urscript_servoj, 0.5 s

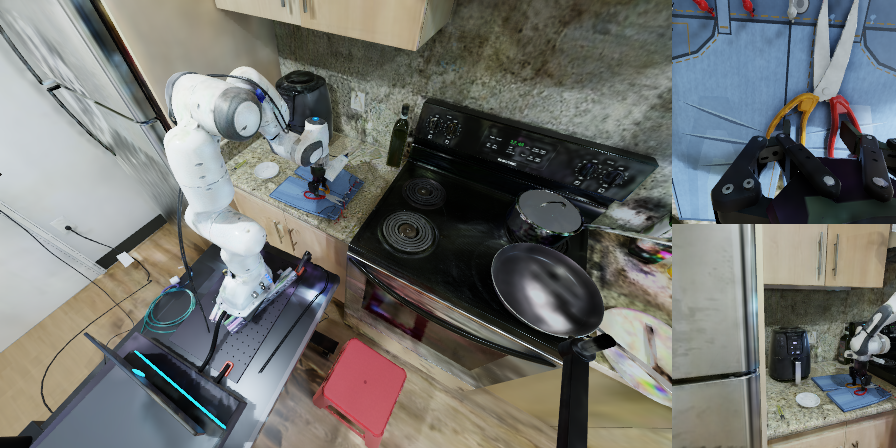R joints -3 4 -3 -145 2 149 -96, 459 -46 30, 0 1 -100, -100 6 0, 62. Camera -260 -488 881, 54 27 -80, 44 -90 -1
servoj([-0.0541, 0.0754, -0.0466, -2.5250, 0.0273, 2.6002, -1.6727])
rq_move(75)

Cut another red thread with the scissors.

servoj([-0.0515, 0.0708, -0.0474, -2.5261, 0.0129, 2.6013, -1.6586])
rq_move(233)
